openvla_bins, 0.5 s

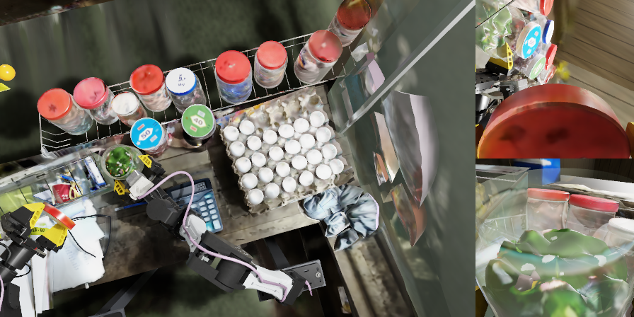R -318 35 1160, -71 -68 19, 69 -72 2, 91. L -455 141 954, 51 -76 40, -18 -55 -81, 90. Camera 1235, 0 -5 -100

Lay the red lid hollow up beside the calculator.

129 128 120 127 127 128 255 133 128 129 134 128 134 132
